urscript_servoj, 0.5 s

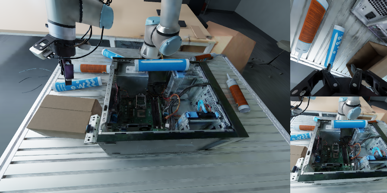R joints 23 -82 127 -154 -81 -7, 363 -410 102, 27 -24 -93, 84 53 11, 76. Camera 737 -123 486, -60 11 -80, 5 99 10
servoj([0.3950, -1.4284, 2.2125, -2.6866, -1.4105, -0.1170])
rq_move(33)

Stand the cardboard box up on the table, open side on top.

servoj([0.3842, -1.4205, 2.1800, -2.6603, -1.3697, -0.1784])
rq_move(35)
